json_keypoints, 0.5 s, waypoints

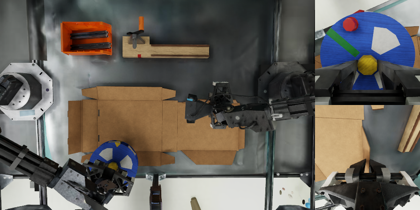R -36 -205 45, 20 0 -98, 98 -1 20, 10. L -247 140 139, 1 0 -100, 37 93 1, 30. Camera -22 5 864, -3 -1 -100, 0 -100 1
{"right": {"points": [-59.6, -205.0, 162.2, -50.5, -205.1, 41.7, -21.5, -205.3, 47.5]}, "left": {"points": [-247.9, 139.5, 259.1, -237.4, 162.8, 139.2, -255.8, 116.5, 138.9]}}

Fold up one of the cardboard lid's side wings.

{"right": {"points": [-66.6, -202.8, 163.4, -49.2, -203.1, 44.2, -29.7, -203.1, 48.8]}, "left": {"points": [-247.1, 139.7, 258.4, -242.4, 148.4, 138.4, -249.8, 129.8, 138.4]}}
